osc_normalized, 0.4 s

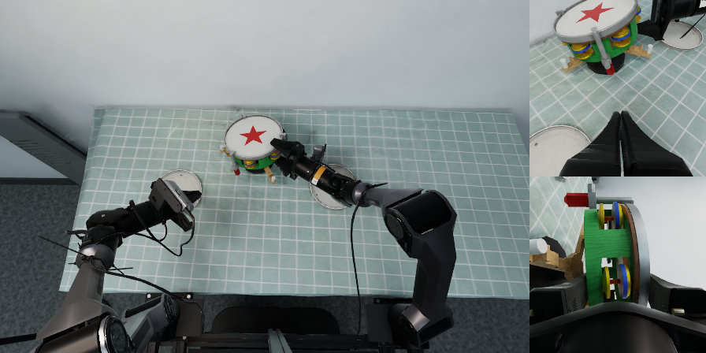R 425 28 118, 56 83 -7, 15 -1 99, 62. L 274 229 153, 54 -60 -59, -74 -67 1, 0. Camera 36 50 851, 39 1 -92, 2 -100 0

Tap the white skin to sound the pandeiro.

[-0.001, -0.003, 0.017, 0.025, -0.004, -0.005, 0.58, 0.000, 0.000, 0.000, 0.000, 0.000, 0.000, 1.00]
